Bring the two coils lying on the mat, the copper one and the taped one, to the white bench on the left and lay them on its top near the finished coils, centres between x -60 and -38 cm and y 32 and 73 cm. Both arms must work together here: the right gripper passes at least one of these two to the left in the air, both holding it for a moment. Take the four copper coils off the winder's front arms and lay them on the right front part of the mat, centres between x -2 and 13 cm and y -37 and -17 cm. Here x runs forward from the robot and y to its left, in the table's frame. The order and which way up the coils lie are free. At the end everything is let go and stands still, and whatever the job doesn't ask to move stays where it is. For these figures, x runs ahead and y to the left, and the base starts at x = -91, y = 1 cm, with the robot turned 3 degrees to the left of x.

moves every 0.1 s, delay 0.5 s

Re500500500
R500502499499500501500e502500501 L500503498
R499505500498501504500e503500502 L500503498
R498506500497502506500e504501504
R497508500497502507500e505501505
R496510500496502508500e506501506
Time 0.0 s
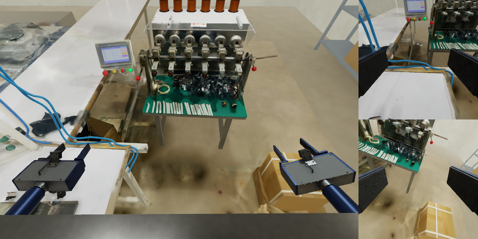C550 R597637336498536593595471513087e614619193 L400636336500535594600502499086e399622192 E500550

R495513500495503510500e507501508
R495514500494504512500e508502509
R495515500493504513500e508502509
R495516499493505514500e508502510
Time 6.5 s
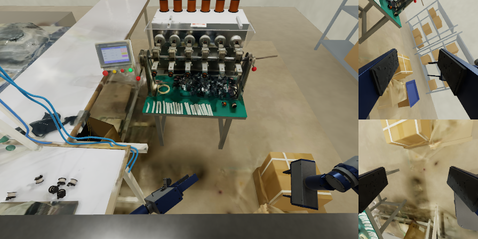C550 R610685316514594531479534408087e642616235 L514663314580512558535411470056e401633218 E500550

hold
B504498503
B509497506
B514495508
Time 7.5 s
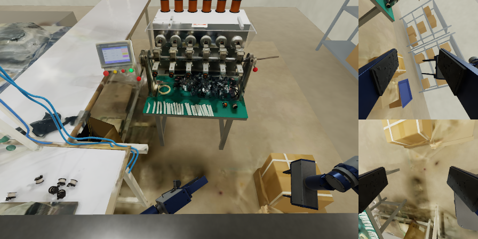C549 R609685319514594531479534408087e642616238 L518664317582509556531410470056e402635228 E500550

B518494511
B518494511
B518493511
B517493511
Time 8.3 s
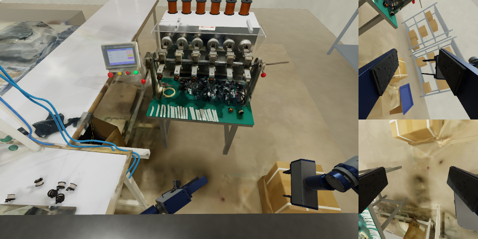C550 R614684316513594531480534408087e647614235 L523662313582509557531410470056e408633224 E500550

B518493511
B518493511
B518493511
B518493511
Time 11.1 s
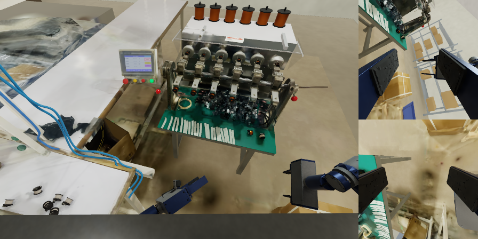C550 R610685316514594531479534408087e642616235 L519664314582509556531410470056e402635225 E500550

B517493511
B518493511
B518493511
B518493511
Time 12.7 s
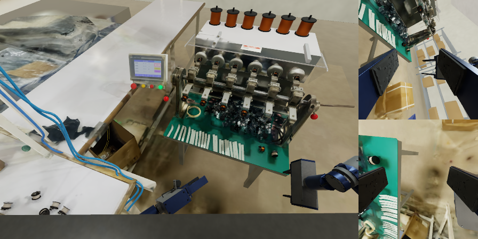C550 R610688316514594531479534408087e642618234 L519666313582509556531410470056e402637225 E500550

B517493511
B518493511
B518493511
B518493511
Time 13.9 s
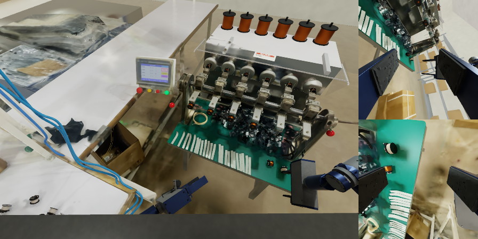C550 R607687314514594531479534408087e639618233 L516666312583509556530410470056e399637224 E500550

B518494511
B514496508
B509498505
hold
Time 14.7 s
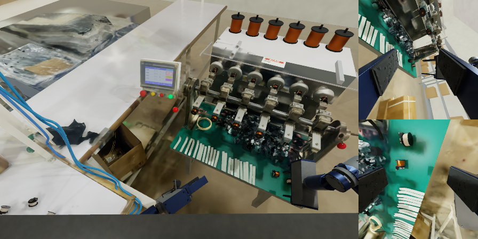C549 R614686320513594531480534408087e646617238 L523665317582509557531410470056e406636227 E500550

R507514512495500501473
R510521521493500502489
R513528526490500503500
R510521521493500503500
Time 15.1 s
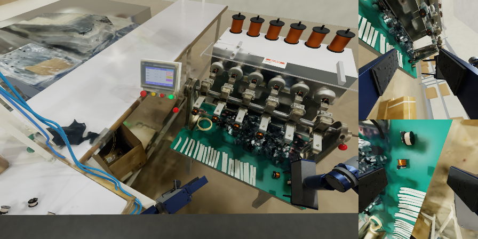C549 R611686317513594531480534408087e644617237 L520665314582509557531410470056e405636224 E500550

R505512514496500502500
R502505506
R500501502
hold
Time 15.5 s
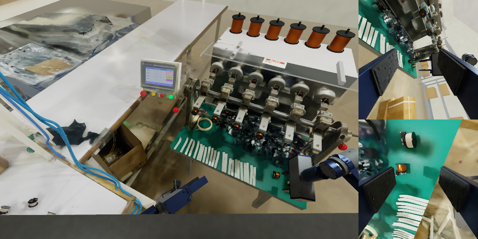C549 R616694323512597523480525405062e642618243 L520665314582509557531410470056e405636224 E500550

hold
R503505507500500500483
R506510513500499500483
R507514516500499500493
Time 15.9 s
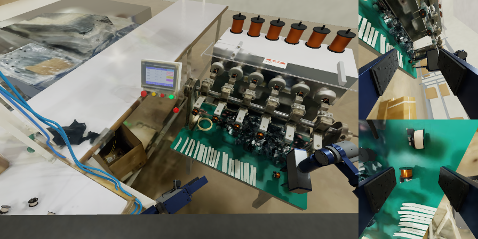C549 R617697328511598517477519405061e637618249 L519663315583509555530410470056e402634227 E500550

R507517517
R505517512
R503516506
R502513503
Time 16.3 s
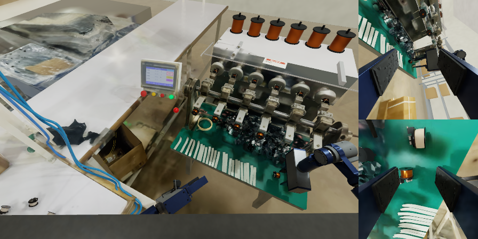C549 R617699330510598517478519404047e635618250 L519663315583509555530410470056e402634227 E500550

R501510502
R500506501
R500503501
R500501501500500500472
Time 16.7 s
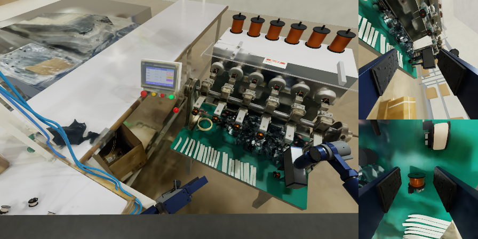C549 R620707335510598517478519404045e632619254 L519663315583509555530410470056e402634227 E500550

R500501500500500500472
R500501500500500500489
R500500500500500500489
R500500500500500500489
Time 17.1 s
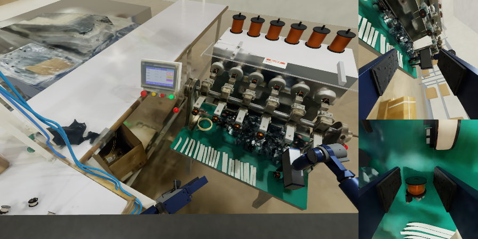C549 R620709335510598517478519404045e631620254 L519663315583509555530410470056e402634227 E500550

hold
R499491498
R498482497
R496482491
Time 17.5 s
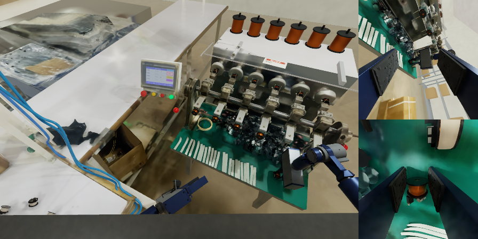C549 R620710336510598517478519404029e631620254 L519663315583509555530410470056e402634227 E500550

R494486485
R488493467
R482497453
R477497451
R475494457
R468489475502493501490
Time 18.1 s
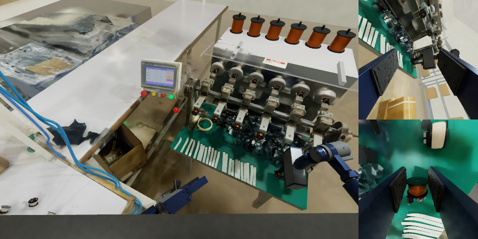C549 R618703332510598517479519404029e634619250 L519663315583509555530410470056e402634227 E500550

R463484492504487502490
R456477509506483503490
R450473520506481503490
R447471525506481504490
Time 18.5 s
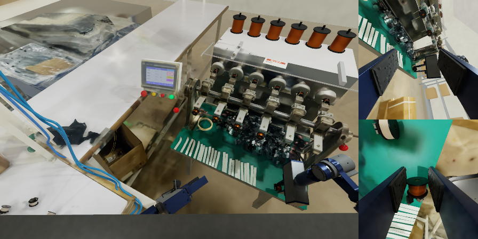C549 R610701316510598517478519404029e636619241 L519663315583509555530410470056e402634227 E500550

R446471525506481504490
R447470524505482504490
R446470525505482505490
R446471524504483506490
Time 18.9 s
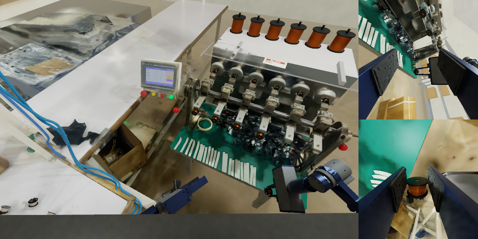C549 R590692315501597525500525403029e634620240 L519663315583509555530410470056e402634227 E500550

R446471523504483505490
R446474513504485504490
R446478503503487505490
R452485492501490503490
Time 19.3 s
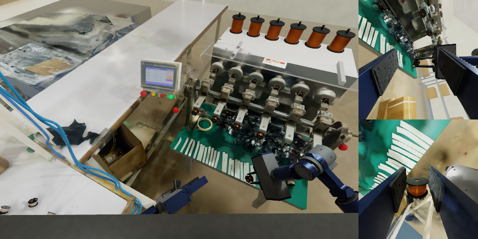C549 R568680326488594532525534409029e627622252 L519663315583509555530410470056e402634227 E500550

R458490486501494502490
R470495487501497501490
R482497490500498501490
R492498495
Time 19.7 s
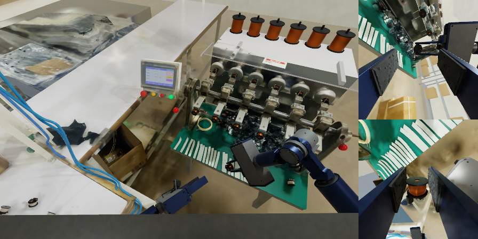C549 R548670331475591533541540418029e619623262 L519663315583509555530410470056e402634227 E500550

R498500499
hold
hold
L509500507
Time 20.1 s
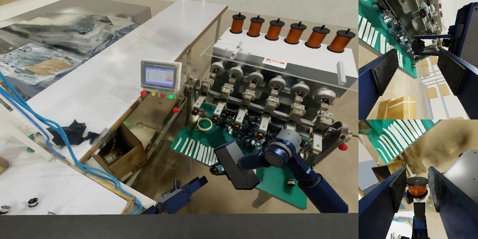C549 R532667326470590531547542423029e610625265 L519663315583509555530410470056e402634227 E500550

L517500514
L521499516
L520500515
L517500512
L513500510
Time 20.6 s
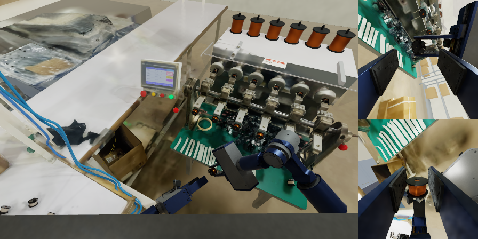C549 R532667325470590531547542423029e609625265 L519663315583509556530410470056e403635228 E500550

L507500505500500499461
L502499502500500499461
L500500500500500500483
L500499500500500500487
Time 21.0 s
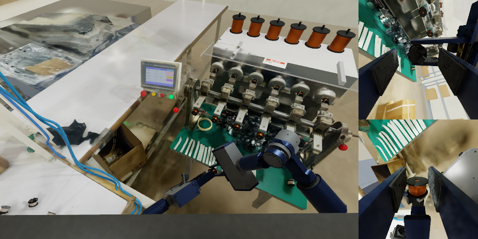C549 R532667325470590531547542423029e609625265 L528664322583509555530410470056e410635234 E500550

L500500500500500500487
L500500500500500500487
hold
hold
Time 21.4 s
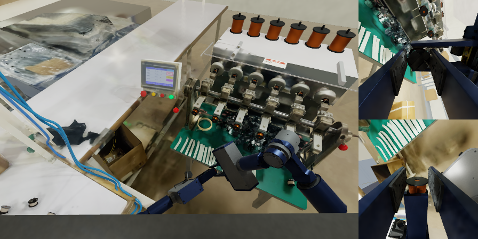C549 R532667325470590531547542423029e609625265 L530664323583509556530409470030e412635236 E500550

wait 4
R500499500500500500524
R500499500500500500524
R500500500500500500510
hold
hold
hold
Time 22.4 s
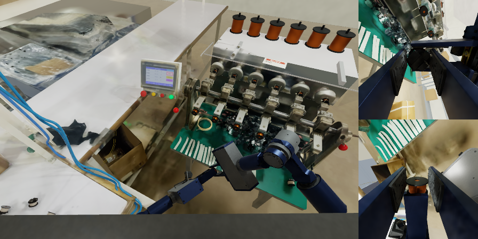C549 R532667325470590531547542423036e609625265 L530664323583509555530409470030e412635236 E500550

R508500504500499499512 L492499494
R516502509500499499512 L483498488
R534507508499494496500 L463497481501499503490
R547511503498490494500 L447495476502498505490
R555514497497488492500 L439497481503496512490
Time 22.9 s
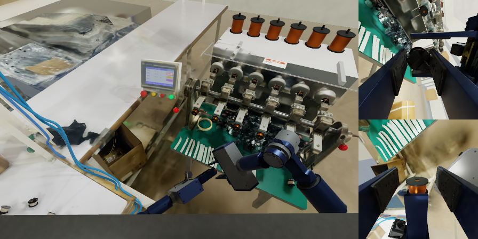C549 R532667325470590531547542423052e611625265 L530664323583509555530409470030e411635234 E500550

R560516492497486491500 L432496487505493518490
R562516490497486491500 L430494491506491519490
R561517490497486491500 L430495491506491519490
R561517490498486490500 L430495491506491519490
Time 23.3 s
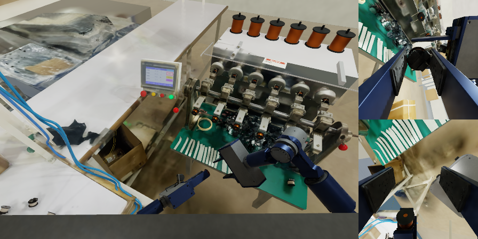C549 R544669328472592527556538426064e619621265 L516660317581509557532411468030e403633224 E500550

R561517490499486490500 L431496491506492519490
R562517490499486491500 L431499490506492519490
R562516490500486491500 L432502488506491519490
R560516491500486490500 L434506486506491518490
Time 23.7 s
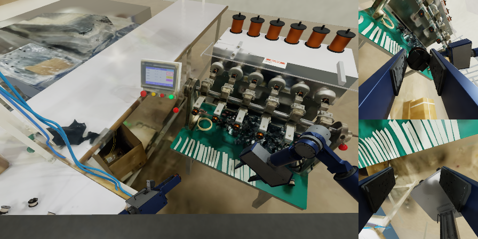C549 R569676324479596518575527440064e637612262 L486657314569524568559427466030e394625202 E500550

R561517490500486490500 L433507485506491519490
R557518500500488492500 L433511482506491519490
R555520508500490493500 L433513481506491519490
R544519516501493495500 L437516482506492518490
